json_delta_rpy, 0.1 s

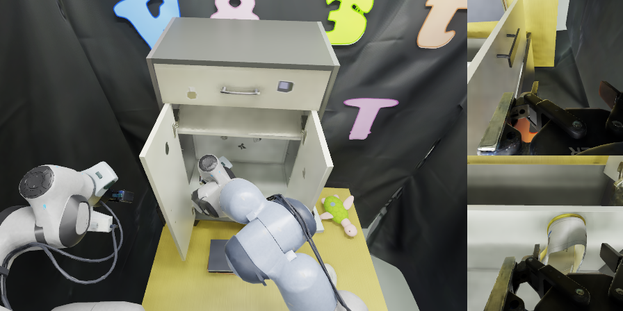R 627 65 384, 41 -1 -91, 0 100 -1, 88. L 347 360 653, 48 0 -88, 0 100 0, 87. Camera -111 -54 1354, 69 4 -72, 6 -100 0

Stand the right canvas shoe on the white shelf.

{"right": {"position": {"x": -12.1, "y": -6.7, "z": -0.2}, "rotation": {"roll": -0.4, "pitch": 0.6, "yaw": 0.2}}}
